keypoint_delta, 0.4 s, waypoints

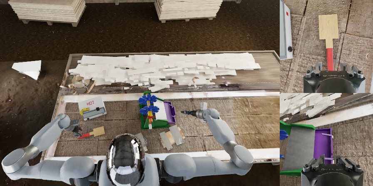R 392 1236 611, -41 79 46, 90 42 8, 27. L -471 1325 449, 17 98 6, 24 2 -97, 52. Camera 1412, 1 84 55, 100 -2 0

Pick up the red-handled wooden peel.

R500500500495498500503502500 L484512502502497488494503495
